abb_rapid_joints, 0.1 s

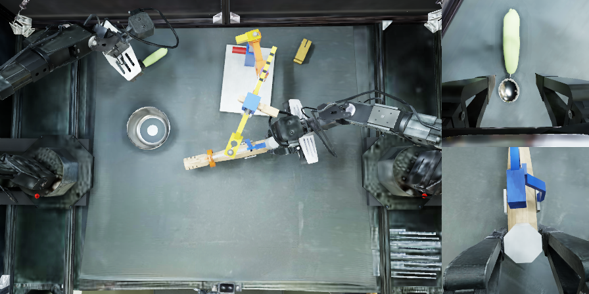R joints -29 -7 50 75 34 -102, 68 -109 100, -23 70 -68, 97 24 -7, 28. L joints 55 4 29 -7 43 24, 297 240 65, 14 -20 -97, -82 -57 0, 46. Camera 1 -7 855, 8 2 -100, 0 -100 -2
T_ROB_R: MoveAbsJ [-29.3,-6.9,49.9,75.2,33.8,-102.2], vmax, fine, tool0;
T_ROB_R: g_MoveTo 28.1;
T_ROB_L: MoveAbsJ [55.0,4.1,29.2,-7.1,42.5,24.3], vmax, fine, tool0;
T_ROB_L: g_MoveTo 46.1;

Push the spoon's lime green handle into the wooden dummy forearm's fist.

T_ROB_R: g_MoveTo 0.0;
T_ROB_L: MoveAbsJ [55.7,5.8,29.1,-7.6,40.0,25.0], vmax, fine, tool0;
T_ROB_L: g_MoveTo 47.2;
